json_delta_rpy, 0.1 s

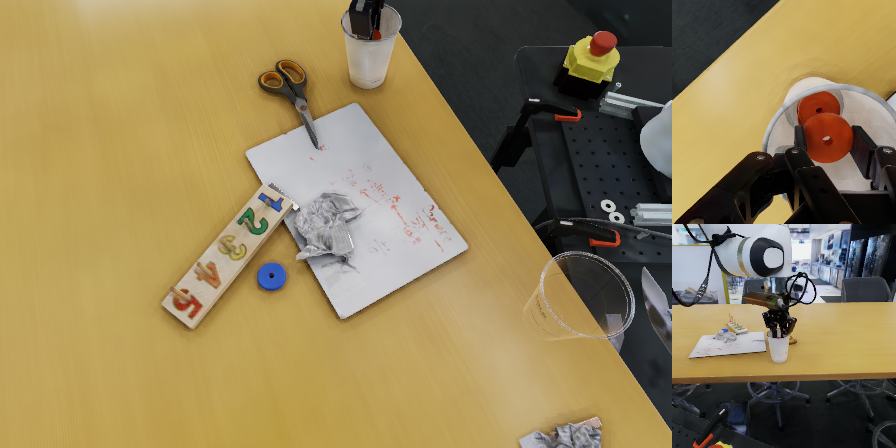R 496 -136 87, -1 0 -100, 27 96 0, 37. Camera 520 427 544, 3 -45 -89, -100 -4 -1

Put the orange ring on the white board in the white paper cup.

{"arm": {"grip": 0.06}}
